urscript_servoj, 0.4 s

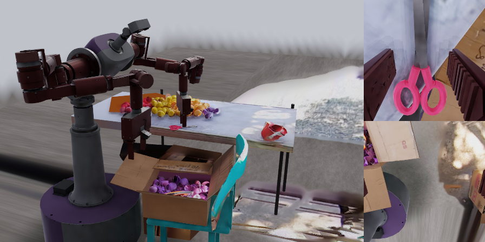R joints 54 30 -4 -110 94 94 51, 381 -410 122, -1 -3 -100, -1 -100 3, 92. L joints -33 63 -4 -118 -79 93 -123, 355 187 29, 0 0 -100, 53 -85 0, 41. Camera 1006 -1613 738, -32 88 -34, 94 34 0
servoj([0.9459, 0.5248, -0.0655, -1.9260, 1.6476, 1.6352, 0.8875]) # right
rq_move(0) # right
servoj([-0.5843, 1.1065, -0.0645, -2.0603, -1.3793, 1.6318, -2.1467]) # left
rq_move(142) # left

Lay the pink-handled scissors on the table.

servoj([0.9459, 0.5299, -0.0652, -1.9296, 1.6482, 1.6350, 0.8938]) # right
servoj([-0.5400, 1.1104, -0.0850, -2.0554, -1.3444, 1.6508, -2.1431]) # left
